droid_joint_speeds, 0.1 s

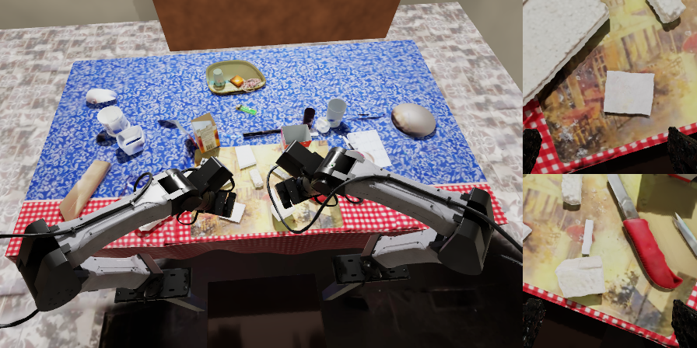R joints 52 74 62 -60 11 29, 194 -114 155, 35 12 -93, 35 -94 0, 94. L joints -51 73 53 -52 -12 -32, 194 123 118, 35 -11 -93, -31 -95 0, 94. Camera -150 2 871, 49 -2 -87, -8 -100 -2

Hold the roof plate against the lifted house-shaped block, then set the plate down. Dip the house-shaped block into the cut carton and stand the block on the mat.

[0.11, 0.12, -0.18, 0.34, -0.01, 0.00, 0.00, -0.09, 0.19, -0.16, 0.35, 0.01, 0.00, 0.00]
